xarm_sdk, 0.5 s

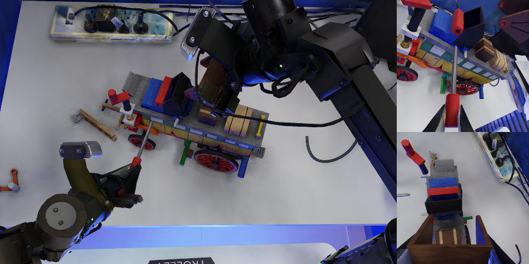R 328 -54 302, 34 51 -79, 89 -45 10, 70. L 194 79 203, 71 -57 -41, -24 -75 62, 14. Camera -4 10 856, 38 -7 -92, -4 -100 6
right.set_servo_cartesian([327.7, -54.2, 301.6, 173.0, -37.2, 67.4])
right.set_gripper_position(676)
left.set_servo_cartesian([194.0, 78.7, 202.6, 123.6, -42.1, 27.3])
left.set_gripper_position(140)

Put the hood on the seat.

right.set_servo_cartesian([321.4, -37.7, 295.9, 174.1, -36.8, 69.6])
right.set_gripper_position(282)
left.set_servo_cartesian([193.9, 78.6, 202.6, 123.5, -42.1, 27.3])
left.set_gripper_position(0)
